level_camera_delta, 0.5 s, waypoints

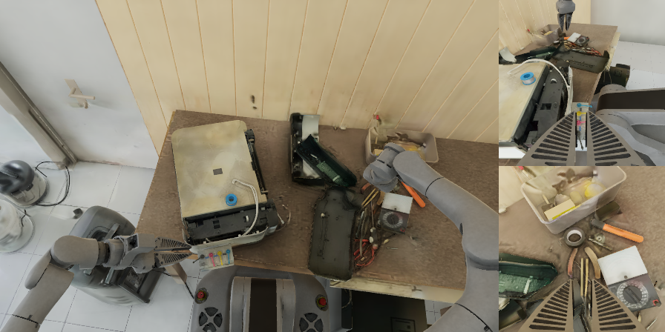R 462 1129 573, 23 94 26, 75 0 -67, 27. L -176 1048 306, 76 62 20, 23 4 -97, 14. Camera 1277, 1 87 50, 100 -1 0

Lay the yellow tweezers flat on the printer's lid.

R512549504500505501501 L500497501501500500501
